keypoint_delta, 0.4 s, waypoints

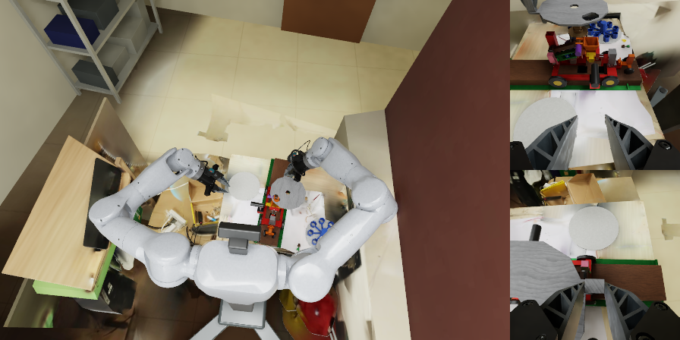R 164 1148 613, -49 86 10, 20 0 98, 17. L -100 1164 537, 70 70 -13, -19 0 -98, 28. Camera 1355, 2 88 48, 100 -2 0

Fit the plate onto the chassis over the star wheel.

R499507499503500516496500483 L500500500499500495501500504
